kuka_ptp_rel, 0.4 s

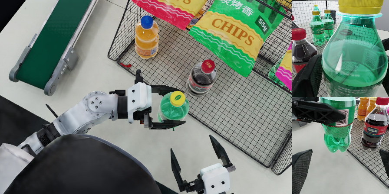R joints 23 -22 2 -29 14 2 42, 203 -74 123, 66 74 -15, 75 -67 -1, 84. L joints -5 21 -17 -20 -18 11 -36, 259 -12 154, 50 -86 -5, -86 -51 2, 61. Camera 78 -31 741, 27 15 -95, 49 -87 0

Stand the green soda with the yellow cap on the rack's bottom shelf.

R: PTP_REL {A1 0.01, A2 0.01, A3 -0.07, A4 0.23, A5 0.04, A6 -0.20, A7 0.12}
L: PTP_REL {A1 0.05, A2 -0.10, A3 0.00, A4 -0.07, A5 -0.16, A6 0.10, A7 0.19}
L: GRIP(20.0)
